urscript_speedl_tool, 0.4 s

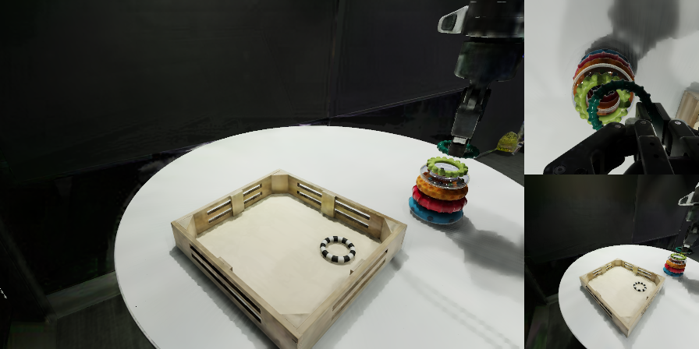R 321 212 449, -2 100 0, -61 -1 -79, 11. Camera 376, -2 49 87, 100 4 0

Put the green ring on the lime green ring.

speedl(in_tool([-0.003, -0.018, 0.019, 0.01, -0.01, 0.00]), a=5)
rq_move(254)
